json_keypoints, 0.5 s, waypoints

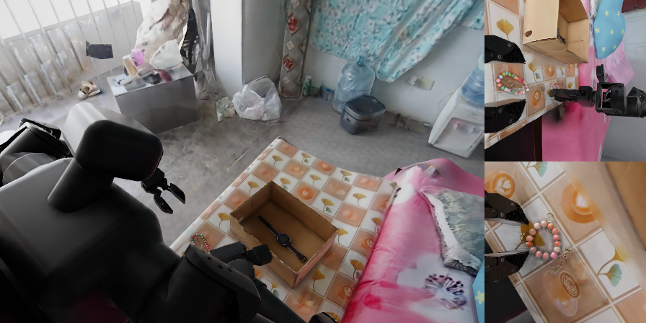R 206 -116 16, 0 0 -100, -54 -84 0, 11. L 291 189 137, -6 -94 -34, -100 6 0, 20. Camera -53 -360 963, 57 43 -70, 60 -80 0
{"right": {"points": [205.5, -116.4, 135.5, 214.1, -102.8, 15.6, 197.2, -129.1, 15.5]}, "left": {"points": [298.6, 301.6, 177.7, 271.4, 190.2, 137.0, 311.2, 187.7, 136.9]}}

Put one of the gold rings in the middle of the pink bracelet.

{"right": {"points": [202.9, -114.0, 155.0, 208.2, -105.5, 35.0, 197.5, -122.4, 35.1]}, "left": {"points": [298.6, 301.6, 177.8, 271.6, 190.2, 137.1, 311.1, 187.7, 137.0]}}
